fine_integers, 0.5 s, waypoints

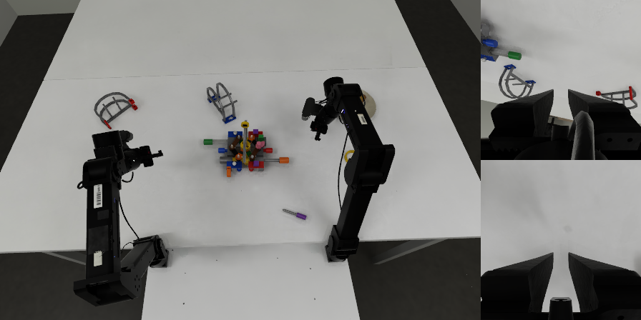R 431 -268 59, 20 19 -96, -91 40 -11, 18. L 271 305 173, 64 -14 -76, -2 98 -20, 20. Camera -170 9 908, 49 0 -87, -3 -100 -2
43131,-26810,5945,-15839,23808,689,1840,27072,30488,17331,-1190,24386,-2421,2010

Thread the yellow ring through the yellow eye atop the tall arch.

35980,-40050,4600,-19309,27702,-3381,1828,27058,30472,17317,-1185,24397,-2427,2024
